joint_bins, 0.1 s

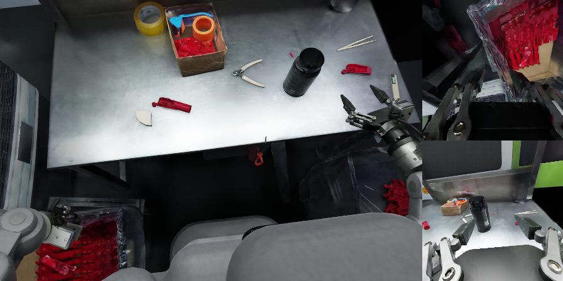R joints -97 65 75 134 40 -34 -24, 421 -346 173, 94 23 -25, 23 -97 -1, 88. L joints -3 29 67 -126 26 -9 52, 170 526 -39, 10 17 -98, -92 40 -3, 56. Camera 112 81 849, 30 -3 -95, -10 -100 0

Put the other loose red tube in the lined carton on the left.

128 128 128 128 128 128 128 255 130 125 122 126 121 132 134 161
